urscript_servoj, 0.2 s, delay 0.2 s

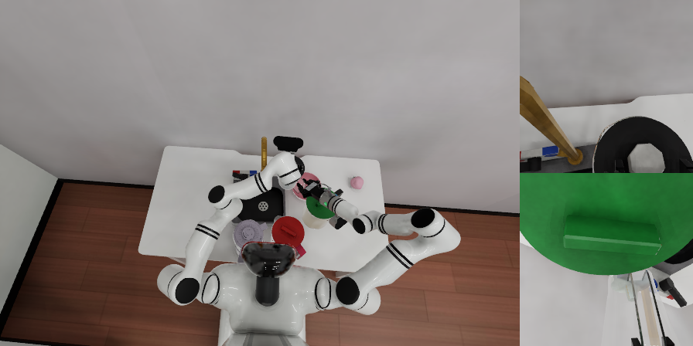R joints 82 38 -19 123 -51 -27 159, 413 -134 309, 63 52 -58, -64 77 0, 24. L joints -107 -102 -73 -51 130 -94 -59, 464 -80 361, 47 -11 -88, -12 -99 6, 61. Camera -23 16 1345, 42 2 -91, 5 -100 0
servoj([1.4321, 0.6565, -0.3336, 2.1419, -0.8909, -0.4776, 2.7797]) # right
rq_move(155) # right
servoj([-1.8608, -1.7857, -1.2814, -0.8949, 2.2705, -1.6370, -1.0235]) # left
rq_move(2) # left

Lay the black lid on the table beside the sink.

rq_move(255) # right
servoj([-1.8525, -1.8069, -1.2691, -0.8586, 2.2842, -1.5970, -1.0101]) # left
rq_move(0) # left
